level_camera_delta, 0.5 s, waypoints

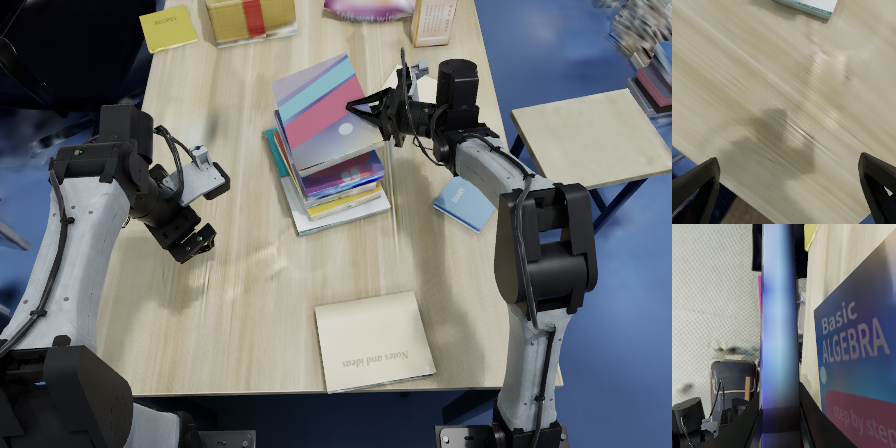R 29 651 573, -92 18 35, 22 97 7, 18. L -238 666 360, 15 96 25, 65 10 -75, 97. Camera 842, -1 88 47, 100 1 0

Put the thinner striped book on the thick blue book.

R490544499500497500482 L500500500500500500501
